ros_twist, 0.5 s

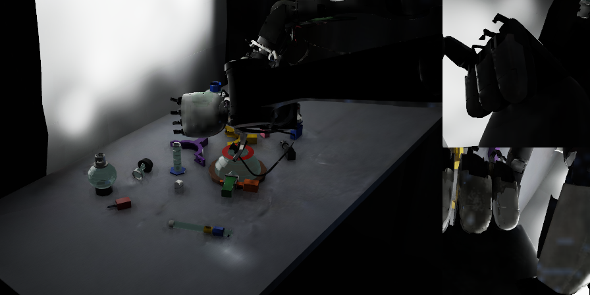R 503 14 169, 16 99 2, -22 2 98, 28, tips 44 100 68, 46 46 74, 27 74 5, 40 74 -9, 51 73 -27. L 534 86 163, 74 -65 17, 66 74 -9, 14, tips 36 -92 67, 35 -52 68, 12 -75 5, 24 -76 -10, 38 -77 -26. Camera -248 942 737, 56 -66 -51, -76 -65 0

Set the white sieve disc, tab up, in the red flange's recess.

right_twist: {linear: {x: 0.024, y: 0.010, z: -0.014}, angular: {x: 0.20, y: 0.37, z: -0.51}}
right_gripper: {position: 0.025}
right_thumb: {thumb_x: 0.000, thumb_y: 0.000, thumb_z: 0.000}
right_index: {index_x: 0.000, index_y: 0.000, index_z: 0.000}
right_middle: {middle_x: 0.000, middle_y: 0.000, middle_z: 0.000}
right_ring: {ring_x: 0.000, ring_y: 0.000, ring_z: 0.000}
right_little: {little_x: 0.000, little_y: 0.000, little_z: 0.000}
left_twist: {linear: {x: 0.000, y: 0.000, z: 0.000}, angular: {x: 0.00, y: 0.00, z: 0.00}}
left_gripper: {position: 0.000}
left_thumb: {thumb_x: 0.000, thumb_y: 0.000, thumb_z: 0.000}
left_index: {index_x: 0.000, index_y: 0.000, index_z: 0.000}
left_middle: {middle_x: 0.000, middle_y: 0.000, middle_z: 0.000}
left_ring: {ring_x: 0.000, ring_y: 0.000, ring_z: 0.000}
left_little: {little_x: 0.000, little_y: 0.000, little_z: 0.000}
